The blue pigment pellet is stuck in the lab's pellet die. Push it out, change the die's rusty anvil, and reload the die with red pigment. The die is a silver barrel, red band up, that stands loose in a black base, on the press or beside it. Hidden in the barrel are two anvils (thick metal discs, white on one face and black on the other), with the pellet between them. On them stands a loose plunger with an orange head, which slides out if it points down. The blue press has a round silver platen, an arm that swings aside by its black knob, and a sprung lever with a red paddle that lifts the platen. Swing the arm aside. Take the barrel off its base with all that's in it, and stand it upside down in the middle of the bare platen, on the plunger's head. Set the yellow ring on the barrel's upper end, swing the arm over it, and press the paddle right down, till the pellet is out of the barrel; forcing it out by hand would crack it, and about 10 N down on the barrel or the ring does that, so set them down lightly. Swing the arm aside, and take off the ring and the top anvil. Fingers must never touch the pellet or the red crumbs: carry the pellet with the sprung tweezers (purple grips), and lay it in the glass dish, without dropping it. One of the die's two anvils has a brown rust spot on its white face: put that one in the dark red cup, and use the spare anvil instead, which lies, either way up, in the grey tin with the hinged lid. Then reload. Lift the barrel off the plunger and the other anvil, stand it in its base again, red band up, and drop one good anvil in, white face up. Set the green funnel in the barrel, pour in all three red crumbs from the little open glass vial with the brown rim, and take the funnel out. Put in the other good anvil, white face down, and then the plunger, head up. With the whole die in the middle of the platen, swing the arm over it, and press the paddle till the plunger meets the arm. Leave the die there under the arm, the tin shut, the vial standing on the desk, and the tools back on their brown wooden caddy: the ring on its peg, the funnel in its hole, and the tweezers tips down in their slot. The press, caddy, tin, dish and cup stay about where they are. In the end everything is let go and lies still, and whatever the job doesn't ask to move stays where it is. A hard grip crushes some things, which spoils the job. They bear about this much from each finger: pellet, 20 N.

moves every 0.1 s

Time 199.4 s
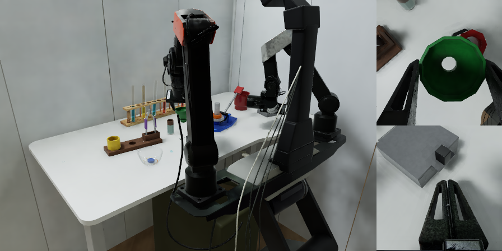C523 R603617571535550579591500459000 L494590500506583555599499489060

L465501489502494501490
L461504486501493501490
L473503491501495501490
L473503492501495501490
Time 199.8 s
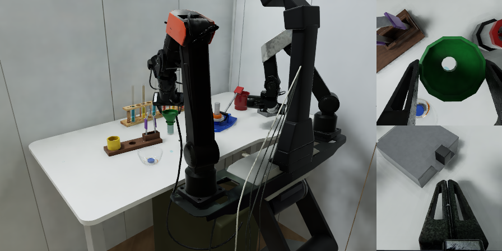C523 R603617571535550579591500459000 L482591495502583555600500496060

L469505490502495501490
L461508487501493501490
L474505491501495500490
L473505495501494500490
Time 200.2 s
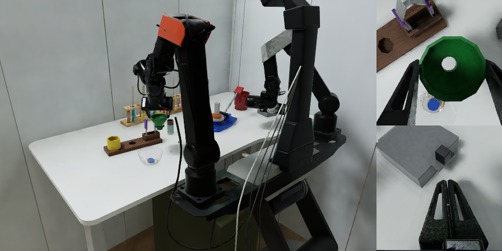C523 R603617571535550579591500459000 L472594492500584555600499502060

L467506497502495501490
L459508495502494502490
L458511501502493502490
L459513506502493501490
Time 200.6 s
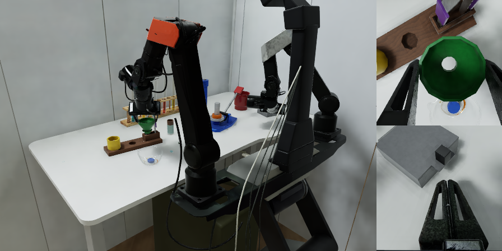C523 R603617571535550579591500459000 L460598491495583556600500509060

L464513508502494501490
L475510506501496501490
L481509506501497501490
L483509508502497501490
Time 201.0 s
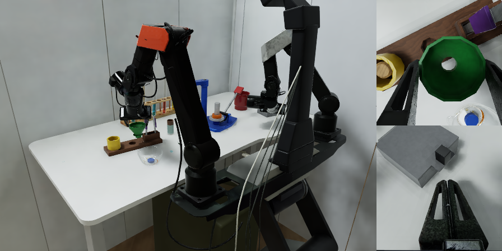C523 R603617571535550579591500459000 L451603493493583556599500514060

L483508509502497501490
L486507507
L488505506502498501490
L490503505502498502490
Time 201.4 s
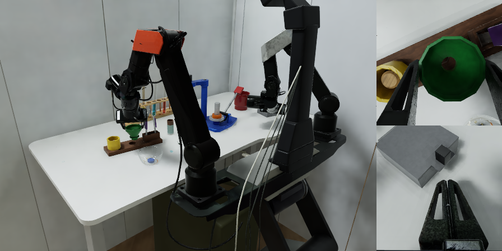C523 R603617571535550579591500459000 L448607495491583556599499516060

L492500504
L494501503
L494502503
L495503502
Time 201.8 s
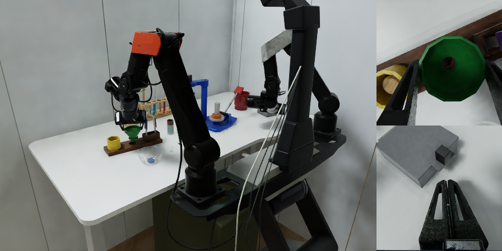C523 R603617571535550579591500459000 L447608496491582556599499517060

L496503502501499501490
L496500502
L497499501
L497497501
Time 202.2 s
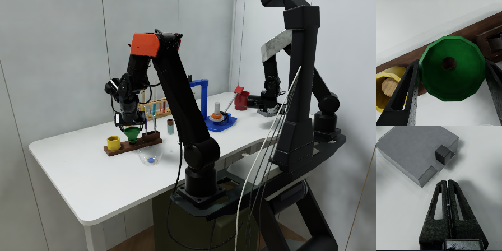C523 R603617571535550579591500459000 L446610496491582556598499517060

L497496501
L497496501
L497496501
L497497501
L498498500
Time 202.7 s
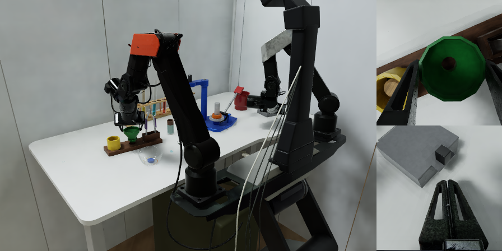C523 R603617571535550579591500459000 L446609497490582556598500518060

hold
hold
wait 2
L501502501
L502505501500501501490
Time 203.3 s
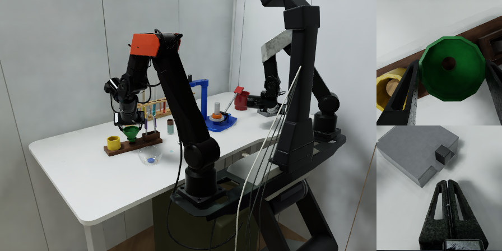C523 R603617571535550579591500459000 L445609497489581557598501518060

L503508500
L503510499499501501490
L502510499
L503510499
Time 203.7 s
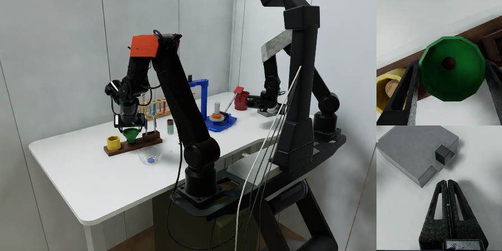C523 R603617571535550579591500459000 L445611496488581557598502518060

L502509500
L502507500
L502506500
L501506499
